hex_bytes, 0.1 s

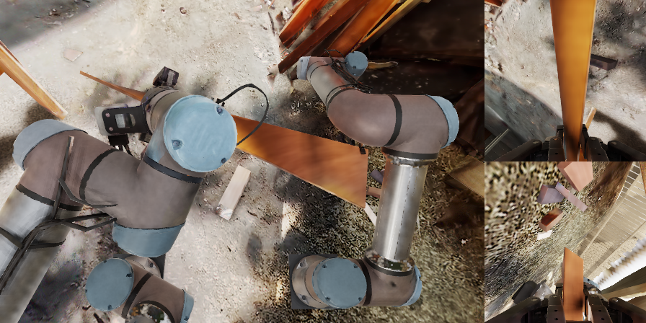R 450 891 400, 16 12 -98, 54 -84 -1, 25. L -159 480 318, -43 68 59, -36 47 -80, 24. Camera 1076, 4 93 37, 100 -5 0

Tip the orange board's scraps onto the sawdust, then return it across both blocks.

7F37FA80180D80080AFFD7F4806822803808801FEE
